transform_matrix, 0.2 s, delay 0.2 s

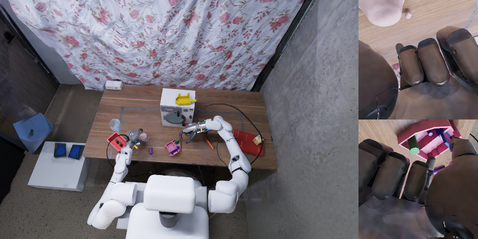R 456 -46 118, -40 14 -91, -62 -77 15, 31, tips -63 -141 232, -63 -182 231, -25 -141 141, -5 -144 132, 11 -151 128. L 481 277 73, 27 -14 -95, 88 44 18, 77, tips -80 121 217, -86 215 220, -35 149 126, -21 153 116, -2 162 108. Camera -126 -21 1383, 52 2 -86, 7 -100 2
right matrix: 0.673 -0.623 -0.398 0.456 -0.626 -0.767 0.141 -0.046 -0.393 0.154 -0.907 0.118; gripper: 0.031; thumb: -0.063 -0.141 0.232; index: -0.063 -0.182 0.231; middle: -0.025 -0.141 0.141; ring: -0.005 -0.144 0.132; little: 0.011 -0.151 0.128
left matrix: -0.388 0.881 0.270 0.481 0.888 0.436 -0.145 0.277 -0.245 0.183 -0.952 0.073; gripper: 0.077; thumb: -0.080 0.121 0.217; index: -0.086 0.215 0.220; middle: -0.035 0.149 0.126; ring: -0.021 0.153 0.116; little: -0.002 0.162 0.108

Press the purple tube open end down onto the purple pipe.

right matrix: 0.673 -0.624 -0.396 0.456 -0.627 -0.766 0.141 -0.046 -0.391 0.153 -0.907 0.118; gripper: 0.034; index: -0.063 -0.182 0.230
left matrix: -0.016 0.928 0.373 0.445 0.999 0.001 0.041 0.271 0.038 0.373 -0.927 0.068; gripper: 0.064; thumb: -0.078 0.127 0.218; index: -0.082 0.208 0.221; middle: -0.035 0.149 0.125
